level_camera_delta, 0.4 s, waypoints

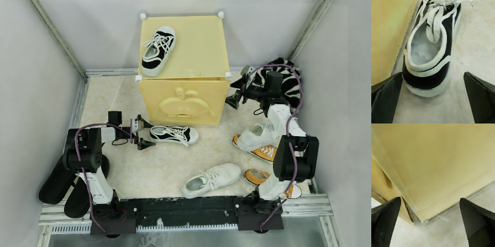R 187 770 565, -86 22 46, 48 2 88, 86. L -162 951 443, 96 23 16, 15 4 -99, 85. Camera 996, 0 88 47, 100 0 0

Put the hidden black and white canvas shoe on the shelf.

R500501500499501499500 L507510483493500503501
